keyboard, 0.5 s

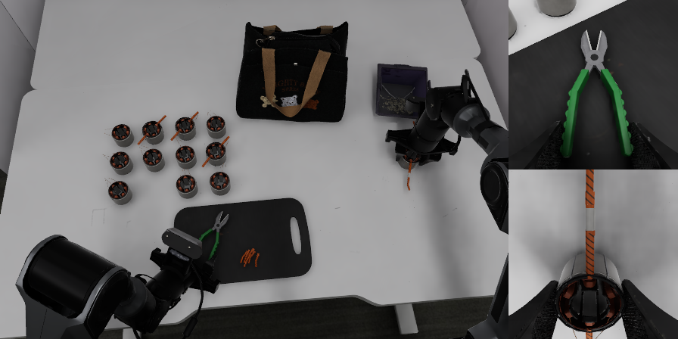R 341 870 454, -1 100 1, 97 1 -25, 46. L -122 878 234, 32 73 61, 88 0 -47, 49. Camera 897, -1 90 44, 100 1 0

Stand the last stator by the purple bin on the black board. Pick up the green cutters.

R> a6 r43 s3 q2 x45 L> d3 r39 s16 k3 e1 x3
